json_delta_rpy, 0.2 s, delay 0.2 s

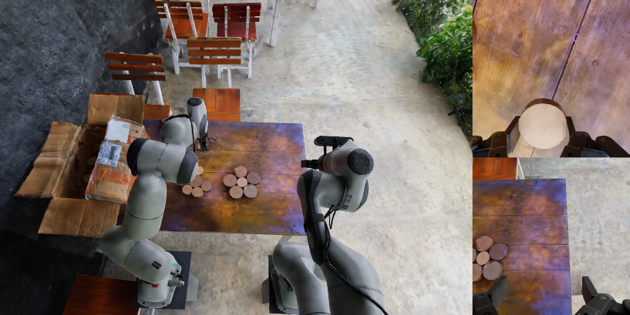R 350 -345 385, 46 -1 -89, 0 -100 1, 87. L 631 164 45, -2 0 -100, 93 36 -2, 55. Camera -149 -35 1277, 50 1 -86, 4 -100 1

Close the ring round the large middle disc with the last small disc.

{"left": {"position": {"x": -19.4, "y": -8.9, "z": 0.6}, "rotation": {"roll": 0.0, "pitch": 0.0, "yaw": 0.8}, "grip": 0.16}}
